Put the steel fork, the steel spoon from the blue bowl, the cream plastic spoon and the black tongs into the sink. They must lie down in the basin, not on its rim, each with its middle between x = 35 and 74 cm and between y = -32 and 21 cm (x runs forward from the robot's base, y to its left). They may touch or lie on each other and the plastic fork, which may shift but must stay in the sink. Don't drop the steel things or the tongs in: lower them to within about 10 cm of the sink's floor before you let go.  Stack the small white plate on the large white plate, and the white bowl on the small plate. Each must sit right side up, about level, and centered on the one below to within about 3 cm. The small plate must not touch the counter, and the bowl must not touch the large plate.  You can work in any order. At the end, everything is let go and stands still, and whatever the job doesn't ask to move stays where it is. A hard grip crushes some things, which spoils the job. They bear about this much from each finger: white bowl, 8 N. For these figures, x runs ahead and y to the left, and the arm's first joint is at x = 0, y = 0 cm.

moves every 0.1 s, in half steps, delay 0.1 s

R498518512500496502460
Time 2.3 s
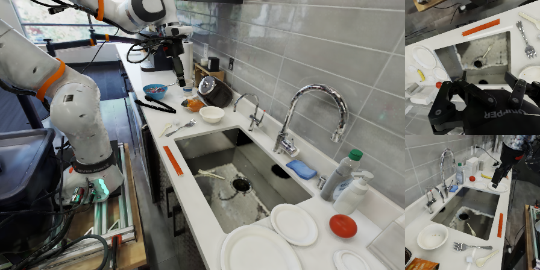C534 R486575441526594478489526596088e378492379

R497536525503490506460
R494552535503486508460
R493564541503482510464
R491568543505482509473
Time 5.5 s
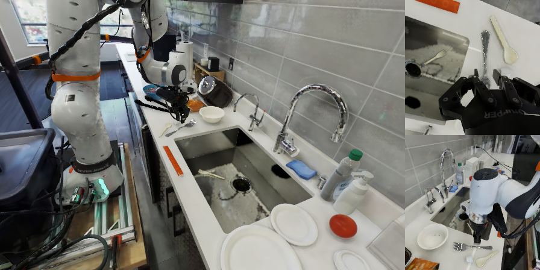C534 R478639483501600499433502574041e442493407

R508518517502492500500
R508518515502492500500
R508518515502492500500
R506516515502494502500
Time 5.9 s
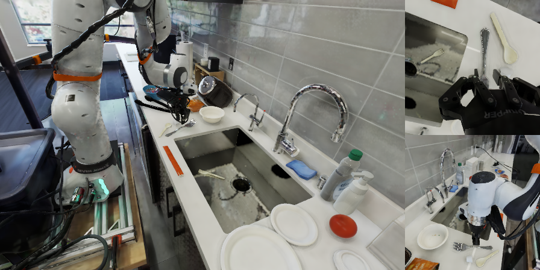C534 R478641484500600499431501573041e445495408

R508510513
R507506509
R509502507
R509502505
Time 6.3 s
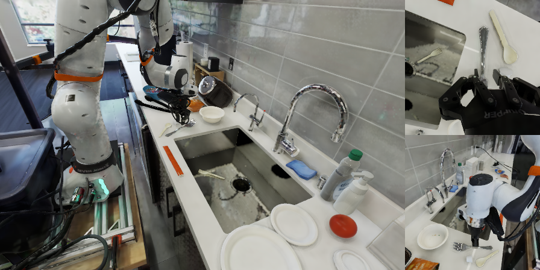C534 R478643485499600500431500572041e447496409

R508500503
R508500503
R506500503
R504500501
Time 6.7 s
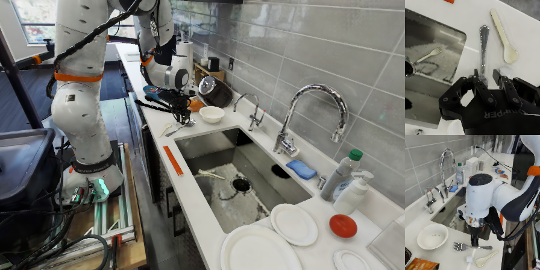C534 R479643486500600500430500572041e447496409

hold
hold
hold
R498514500
R496528502
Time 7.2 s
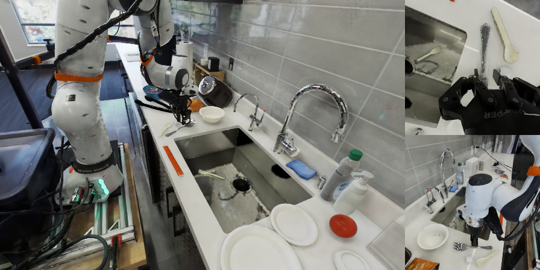C534 R479643486500600500430500571041e448496410

R494546503
R494560503
R495556505
R497548504
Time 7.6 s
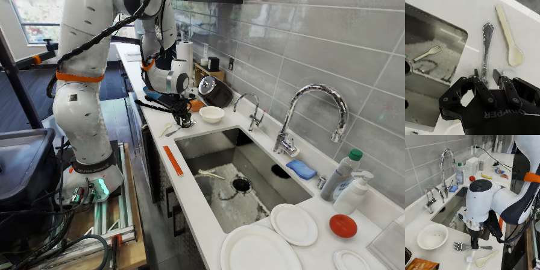C534 R478650485500600500428500569041e451499412

R499528506500506500500
R501514506500506498500
R501502506500506498460
R498502502500506500460
